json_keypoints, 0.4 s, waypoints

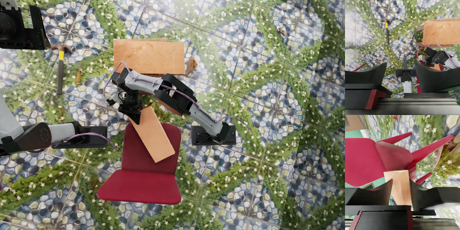R 76 68 -27, -77 13 -63, 62 -13 -78, 49. L 269 353 324, 48 1 -88, 0 -100 -1, 87. Camera 3 23 865, 11 -14 -98, -1 -99 14
{"right": {"points": [168.3, 52.3, 48.2, 55.0, 72.2, -0.6, 97.7, 63.3, -54.3]}, "left": {"points": [212.4, 352.4, 429.7, 269.7, 299.8, 323.8, 269.2, 406.8, 324.4]}}

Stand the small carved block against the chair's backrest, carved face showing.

{"right": {"points": [159.0, 53.2, 100.5, 65.4, 67.7, 26.1, 78.8, 65.2, 11.5]}, "left": {"points": [212.4, 352.4, 429.7, 269.7, 299.8, 323.8, 269.3, 406.8, 324.5]}}
